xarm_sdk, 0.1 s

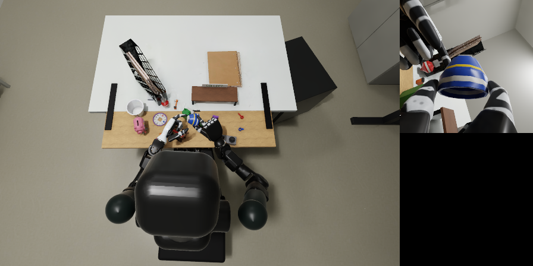R 427 -10 171, 63 78 7, 24 -28 93, 60, tips 11 28 210, 16 102 204, -3 55 138, -25 64 135, -47 75 136. L 422 36 148, 23 -88 42, 97 18 -15, 73, tips 4 29 178, 14 148 185, 25 88 133, 47 96 126, 69 107 120. Camera 31 -35 1120, 32 0 -95, 4 -100 1
right.set_servo_cartesian([426.7, -10.0, 171.3, 85.5, -21.4, 142.7])
right.set_gripper_position(523)
right.move_thumb(11.2, 27.8, 210.0)
right.move_index(16.1, 101.9, 203.5)
right.move_middle(-2.5, 54.6, 137.7)
right.move_ring(-25.3, 63.6, 135.3)
right.move_little(-47.3, 75.0, 135.5)
left.set_servo_cartesian([421.7, 36.0, 147.9, -19.1, 63.3, -96.5])
left.set_gripper_position(649)
left.move_thumb(3.6, 29.2, 178.0)
left.move_index(13.8, 148.4, 185.1)
left.move_middle(25.2, 88.3, 133.3)
left.move_ring(47.0, 95.6, 126.1)
left.move_little(68.8, 106.5, 120.3)

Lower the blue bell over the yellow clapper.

right.set_servo_cartesian([427.3, 3.9, 171.0, 84.2, -19.9, 142.6])
right.set_gripper_position(129)
right.move_thumb(11.3, 27.7, 210.0)
left.set_servo_cartesian([422.4, 36.1, 147.6, -19.2, 63.4, -96.5])
left.set_gripper_position(710)
left.move_thumb(3.7, 29.6, 178.3)
left.move_index(13.9, 148.0, 185.1)
